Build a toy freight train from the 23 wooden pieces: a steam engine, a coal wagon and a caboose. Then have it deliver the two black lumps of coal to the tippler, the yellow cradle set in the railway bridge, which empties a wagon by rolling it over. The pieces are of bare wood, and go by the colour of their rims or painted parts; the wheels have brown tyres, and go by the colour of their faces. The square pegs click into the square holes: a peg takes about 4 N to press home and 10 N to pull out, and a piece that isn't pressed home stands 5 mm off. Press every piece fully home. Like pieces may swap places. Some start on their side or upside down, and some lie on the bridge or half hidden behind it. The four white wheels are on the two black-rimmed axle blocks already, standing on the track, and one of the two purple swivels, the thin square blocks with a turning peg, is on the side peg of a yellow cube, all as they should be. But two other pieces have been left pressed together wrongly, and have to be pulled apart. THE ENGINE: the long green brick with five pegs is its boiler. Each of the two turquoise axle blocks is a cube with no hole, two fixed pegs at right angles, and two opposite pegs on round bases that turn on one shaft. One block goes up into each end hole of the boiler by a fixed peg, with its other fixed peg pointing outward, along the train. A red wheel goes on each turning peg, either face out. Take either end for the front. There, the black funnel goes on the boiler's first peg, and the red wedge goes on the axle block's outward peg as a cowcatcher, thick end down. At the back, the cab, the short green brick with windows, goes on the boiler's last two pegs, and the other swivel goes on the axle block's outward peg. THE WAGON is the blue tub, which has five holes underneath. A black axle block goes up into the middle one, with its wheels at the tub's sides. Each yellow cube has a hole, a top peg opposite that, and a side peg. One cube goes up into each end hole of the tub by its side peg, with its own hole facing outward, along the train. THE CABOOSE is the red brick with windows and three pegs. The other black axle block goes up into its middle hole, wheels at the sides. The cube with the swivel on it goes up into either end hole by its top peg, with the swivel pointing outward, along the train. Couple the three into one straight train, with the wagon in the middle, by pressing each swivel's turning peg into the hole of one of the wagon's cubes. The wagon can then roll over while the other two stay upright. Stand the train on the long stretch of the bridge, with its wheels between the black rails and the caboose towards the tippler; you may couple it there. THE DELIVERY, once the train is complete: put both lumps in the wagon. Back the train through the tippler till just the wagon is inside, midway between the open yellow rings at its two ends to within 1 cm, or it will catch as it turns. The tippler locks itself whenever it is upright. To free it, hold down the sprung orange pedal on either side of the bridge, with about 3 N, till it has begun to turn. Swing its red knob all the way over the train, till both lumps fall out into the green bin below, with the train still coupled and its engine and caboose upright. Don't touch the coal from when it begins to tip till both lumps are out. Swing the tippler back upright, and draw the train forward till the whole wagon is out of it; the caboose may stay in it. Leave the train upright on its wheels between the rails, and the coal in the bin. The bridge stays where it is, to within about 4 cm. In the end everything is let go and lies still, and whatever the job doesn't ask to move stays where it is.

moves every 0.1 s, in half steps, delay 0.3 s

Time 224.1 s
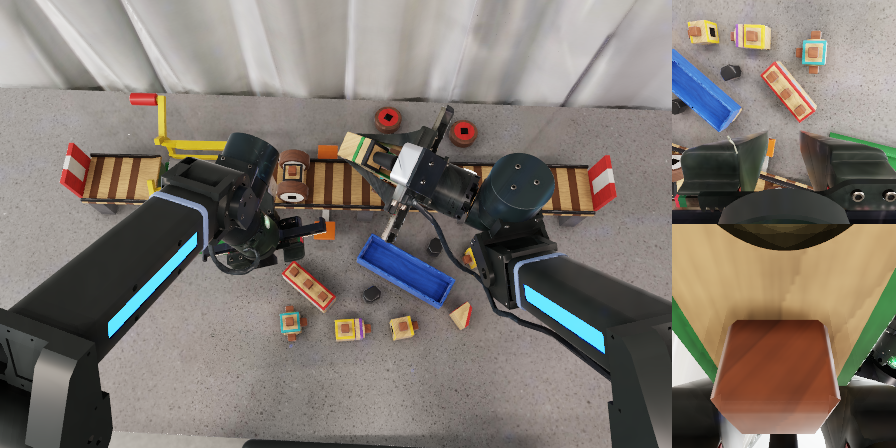C571 R503633322411504545459535416031 L481675296523597498403522487028

R501496504484498506490 L486530477500500526500
R498498501488498505490 L484520484500500518500
R498498501490498503490 L484518490499498514500
R500496500493498504490 L482518491497498513500
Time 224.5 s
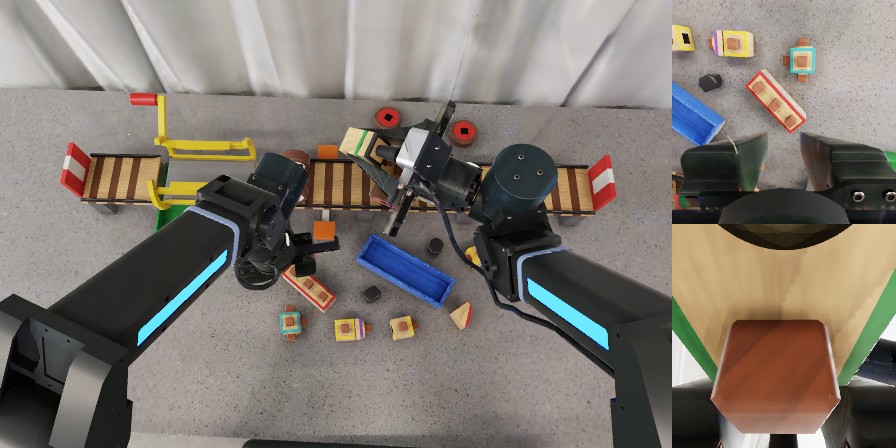C571 R504632324410505544458525413031 L481680293510599500401510488028

R500498500493498504490 L484522490499498514500
R500498500493498504490 L484522490499498514500
R498496501490498503490 L484520490499498514500
R500498503490498503490 L484518490497498513500
